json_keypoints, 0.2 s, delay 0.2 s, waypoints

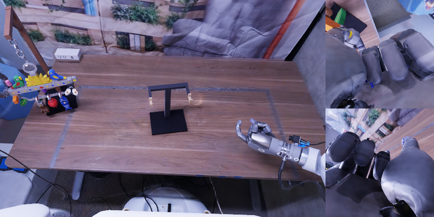R 483 -290 184, 98 21 -2, 21 -98 -5, 39, tips -52 -140 241, -48 -187 240, -19 -135 143, 4 -133 146, 21 -137 140. L 539 672 223, 3 3 -100, 93 37 4, 12, tips -76 156 213, -77 177 215, -35 141 113, -14 141 110, 7 145 107. Camera 30 10 881, 58 4 -81, 6 -100 0
{"right": {"points": [366.1, -314.5, 186.3, 477.4, -260.8, 185.3, 489.5, -318.3, 182.3], "thumb": [-52.1, -140.1, 240.6], "index": [-48.0, -186.6, 240.2], "middle": [-18.8, -135.2, 143.3], "ring": [4.3, -132.6, 146.1], "little": [21.2, -136.8, 139.7]}, "left": {"points": [535.0, 668.4, 342.7, 553.6, 678.3, 223.4, 523.9, 666.4, 222.1], "thumb": [-75.7, 155.6, 213.2], "index": [-77.0, 177.3, 214.9], "middle": [-35.0, 141.5, 113.4], "ring": [-13.6, 141.3, 109.6], "little": [7.1, 145.0, 107.3]}}

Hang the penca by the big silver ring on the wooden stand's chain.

{"right": {"points": [366.5, -315.4, 187.0, 477.4, -260.5, 185.6, 490.1, -319.8, 182.4], "thumb": [-52.0, -140.5, 240.5], "index": [-47.7, -185.7, 240.0], "middle": [-18.8, -135.1, 143.4], "ring": [4.3, -132.6, 146.2]}, "left": {"points": [530.9, 678.2, 357.9, 540.9, 699.0, 239.5, 517.8, 689.9, 238.5], "thumb": [-75.9, 155.2, 213.4], "ring": [-13.6, 141.3, 109.5], "little": [7.1, 145.2, 107.1]}}
